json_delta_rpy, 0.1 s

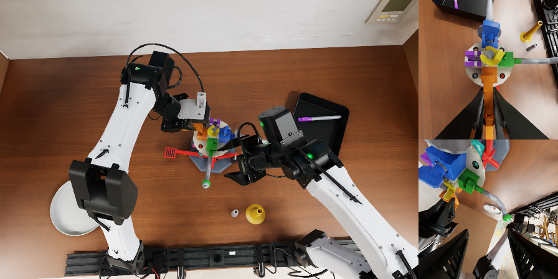R 227 -20 239, 13 73 -67, -90 -21 -39, 64. L 353 65 194, -10 -50 -86, -99 16 2, 15. Camera 30 31 903, 37 -2 -93, -5 -100 0

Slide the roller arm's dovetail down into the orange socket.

{"right": {"grip": 0.69}, "left": {"position": {"x": -1.0, "y": 0.7, "z": -1.8}, "rotation": {"roll": 0.1, "pitch": 0.2, "yaw": -0.1}, "grip": 0.00}}
